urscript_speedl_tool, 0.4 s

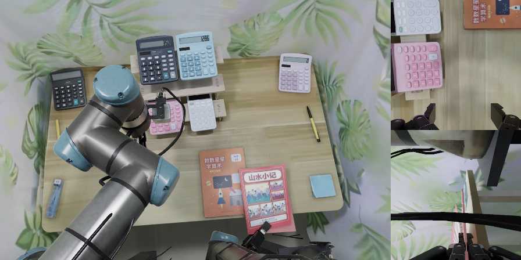R 221 898 -21, 69 0 72, -1 100 0, 4. L -150 740 228, -3 100 -1, 7 -1 -100, 79. Camera 922, 0 95 31, 100 0 0

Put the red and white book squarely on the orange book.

speedl(in_tool([-0.041, -0.001, -0.043, 0.00, 0.00, 0.00]), a=5) # right
rq_move(255) # right
speedl(in_tool([0.000, 0.000, 0.000, 0.00, 0.00, 0.00]), a=5) # left
rq_move(25) # left
